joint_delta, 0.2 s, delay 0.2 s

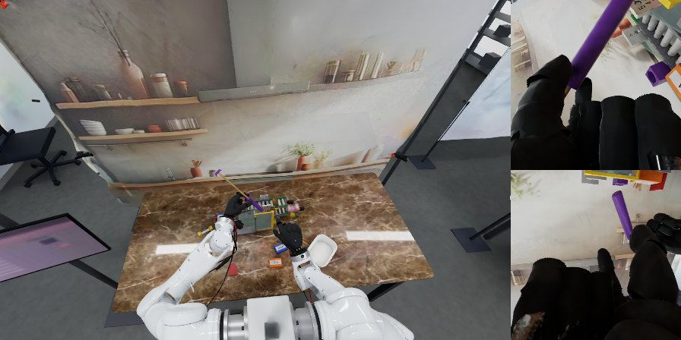R joints -103 -48 56 -126 -69 29 -27, 395 -83 305, 59 75 -30, -69 28 -67, 37, tips 2 -118 210, 12 -168 195, -24 -127 100, -12 -129 91, 9 -120 82. L joints 66 -52 -46 -110 -22 21 27, 525 36 330, 33 -94 9, 91 29 -28, 18, tips -19 129 201, -11 149 190, -28 125 101, -16 122 93, 2 118 86. Camera -85 28 1237, 66 -3 -75, -7 -100 -2

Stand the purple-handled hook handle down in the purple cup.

R421644667547747358495503t500500500i500500500 L294515575665610461294482t500500500
